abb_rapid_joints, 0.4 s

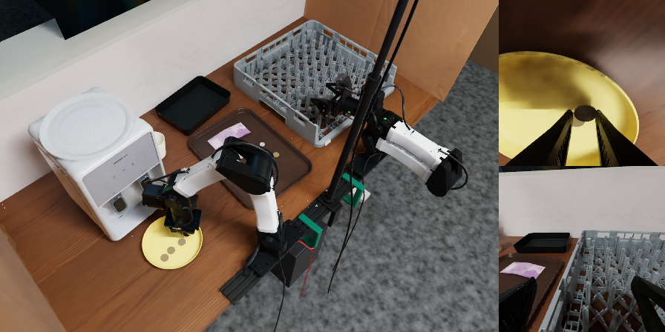R joints -1 1 1 -5 -8 1, 242 -233 188, 99 11 -8, 11 -99 -2, 93. L joints 32 100 54 -44 0 84, 233 408 29, 1 2 -100, -77 -64 -2, 23. Camera -302 672 1134, 42 -42 -80, -70 -71 1
T_ROB_R: MoveAbsJ [-0.7,1.0,0.9,-4.6,-7.9,1.0], vmax, fine, tool0;
T_ROB_R: g_MoveTo 93.4;
T_ROB_L: MoveAbsJ [32.4,99.8,53.7,-44.0,-0.1,83.5], vmax, fine, tool0;
T_ROB_L: g_MoveTo 22.8;

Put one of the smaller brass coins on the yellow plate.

T_ROB_L: MoveAbsJ [32.8,101.5,52.8,-43.8,0.3,83.4], vmax, fine, tool0;
T_ROB_L: g_MoveTo 37.8;
